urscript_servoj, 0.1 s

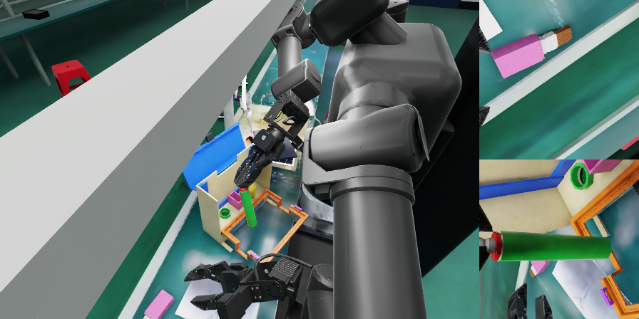R joints -83 -43 115 -146 79 -1 50, 237 96 236, 34 68 -66, -72 63 28, 14. L joints 28 68 -57 -127 84 -72 31, 257 354 103, 82 23 -53, 56 -52 64, 50. Camera 47 545 788, 29 -67 -69, -92 -40 0
servoj([-1.4493, -0.7496, 2.0128, -2.5430, 1.3755, -0.0193, 0.8794]) # right
rq_move(222) # right
servoj([0.4866, 1.1806, -0.9921, -2.2234, 1.4747, -1.2509, 0.5488]) # left
rq_move(137) # left

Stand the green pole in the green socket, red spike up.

rq_move(255) # right
servoj([0.3639, 1.3186, -0.8857, -2.3451, 1.8262, -1.0888, 0.6472]) # left
rq_move(136) # left
